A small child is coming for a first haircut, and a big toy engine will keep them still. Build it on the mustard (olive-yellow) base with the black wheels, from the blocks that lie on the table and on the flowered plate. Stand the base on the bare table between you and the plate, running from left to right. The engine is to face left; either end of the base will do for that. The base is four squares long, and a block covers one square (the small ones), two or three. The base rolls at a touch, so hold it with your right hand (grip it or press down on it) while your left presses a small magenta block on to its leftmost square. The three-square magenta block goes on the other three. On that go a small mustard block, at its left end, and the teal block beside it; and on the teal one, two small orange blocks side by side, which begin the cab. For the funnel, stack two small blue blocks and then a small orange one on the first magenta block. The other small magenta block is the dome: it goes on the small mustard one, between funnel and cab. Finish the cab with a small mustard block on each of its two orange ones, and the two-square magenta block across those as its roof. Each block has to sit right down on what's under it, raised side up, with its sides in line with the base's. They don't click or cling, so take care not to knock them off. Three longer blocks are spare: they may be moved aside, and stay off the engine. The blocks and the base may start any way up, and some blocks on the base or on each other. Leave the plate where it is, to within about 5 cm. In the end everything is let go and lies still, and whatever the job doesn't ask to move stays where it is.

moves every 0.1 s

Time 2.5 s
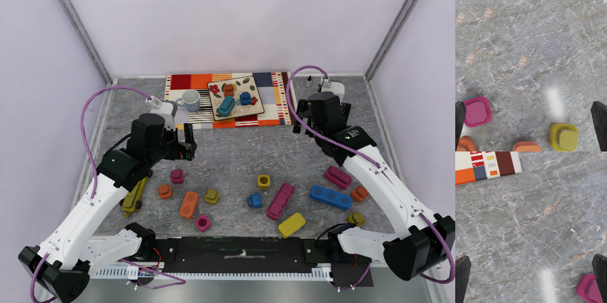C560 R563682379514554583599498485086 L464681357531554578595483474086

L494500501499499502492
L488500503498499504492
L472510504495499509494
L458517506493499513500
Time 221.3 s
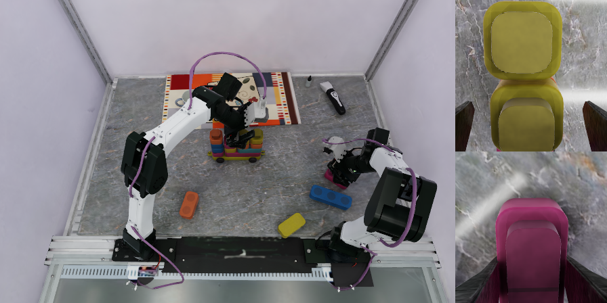C560 R590737357461586532563500578041 L508708377566575499499499400075

R500490500503500499490 L500462500509500494500
R500480502506499498490 L490445499509498492500
R499470503509499497490 L480434498509496491500
R494454508513497496490 L460429493506492491500
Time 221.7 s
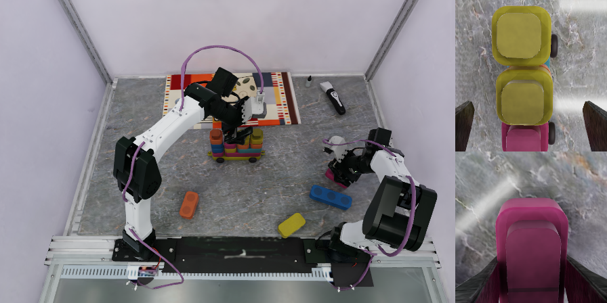C560 R590733356463585537563494578041 L506697376570572504500506400075

R489442513515495495490 L443429488503488490500
R477431522514491497490 L428441487501481489500
R468424532512488498490 L421456484499476487500
R458426536508486500490 L432498488496475488500
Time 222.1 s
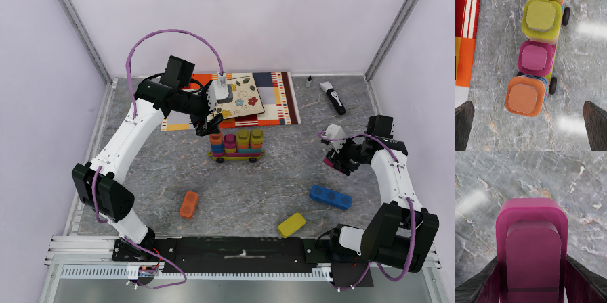C560 R583713363461581545553480582041 L484678373575563522520511403075

R450432534505486501490 L448529499496475488500
R443445531500486502490 L467554509496480489500
R438453529497486502490 L478562515497483490500
R434460527496486501490 L483549516500488492500
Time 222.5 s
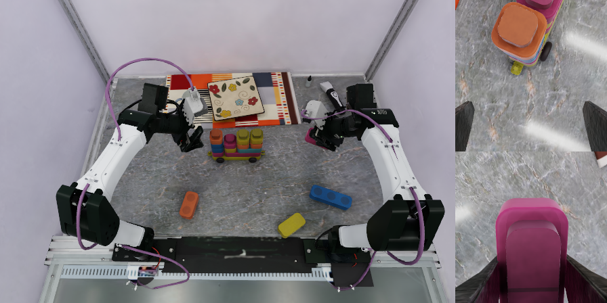C560 R564695374451578539535477591041 L471695370573561531540499408075

R431465526496486501490 L484534515503490493500
R427473521495486500490 L486514513506493494500
R424479518495486499490 L488505510506495495500
R422488512495487498490 L491499507505497496500
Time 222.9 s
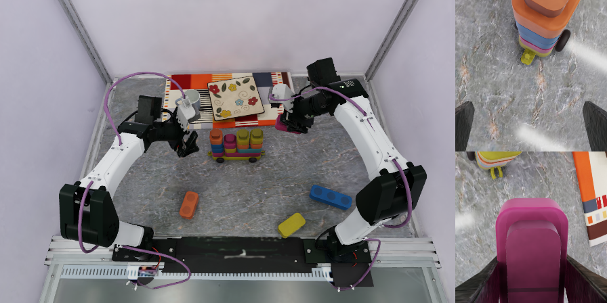C560 R538687380442578524516481597041 L466703372572558537546499411075

R422494507495487497490 L493499505503498497500
R432501502495490497490 L496500503502498498500
R440505501495491496490 L498501501
R461513501495496495490 L499502501
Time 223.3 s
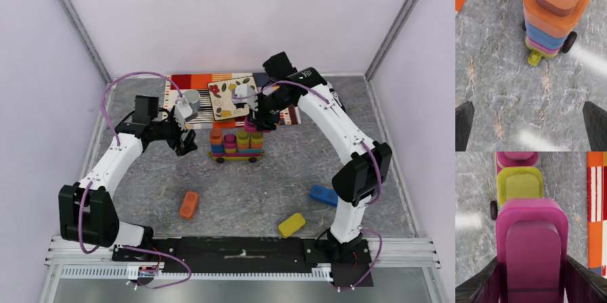C560 R515688380441580509499488599041 L465702373573557538547499412075

R476516503495498494490 L499502500
R491517503495501494490
R497512506497503495490
R498507506499503497490
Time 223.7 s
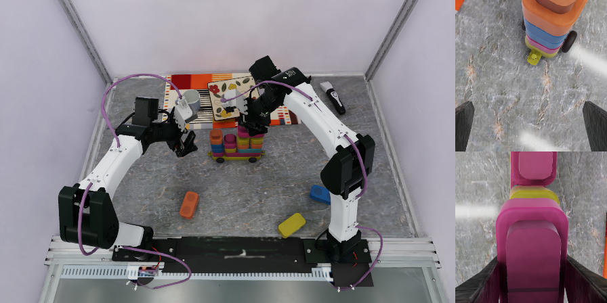C560 R512694379444583502497495600041 L465703373573556539547500412075

R498503506501502498490 L499499502
R498501507501502498490
R498501507502502498490
R498500507502502498490
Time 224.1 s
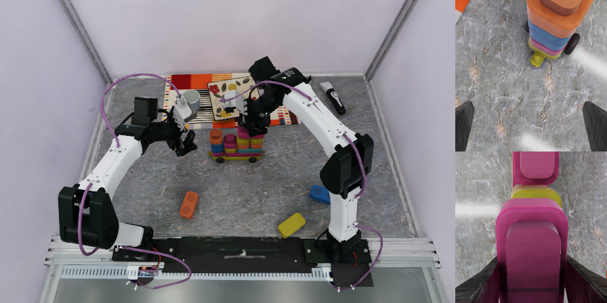C560 R512695379445583501497496600041 L465703373573555540548500412075

R498499507502502498490
R498499507502502499490
R498499507502502499490
R497499506502502499490
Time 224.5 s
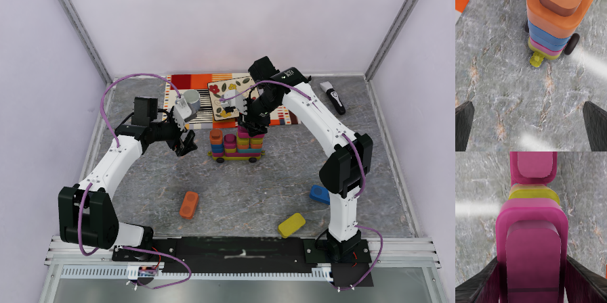C560 R512695379445584502498496600041 L465703373573555540548500412075

R497498505
R498498503
R498498501
R499499501
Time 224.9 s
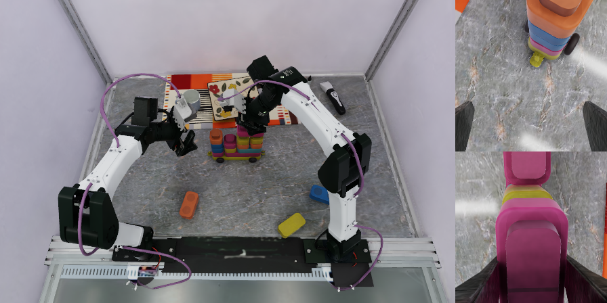C560 R511695380446584504499495600041 L465703373573555540548500412075

hold
R499501501
R499503501
R499505501500499500490
R499507501499499499490
R499509501
